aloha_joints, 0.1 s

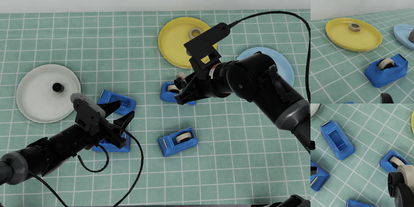R joints 30 80 -66 9 50 -11, 290 -99 225, 40 37 -84, 57 -82 -9, 11. L joints -35 82 -20 19 -40 -23, 255 52 136, 63 -68 -37, -66 -72 20, 42. Camera -1 0 858, 35 -3 -93, -3 -100 3
[-0.616, 1.424, -0.354, 0.338, -0.701, -0.400, 0.42, 0.524, 1.391, -1.146, 0.161, 0.879, -0.186, 0.11]

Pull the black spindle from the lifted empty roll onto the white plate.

[-0.658, 1.380, -0.383, 0.363, -0.793, -0.229, 0.43, 0.524, 1.391, -1.146, 0.161, 0.879, -0.186, 0.00]
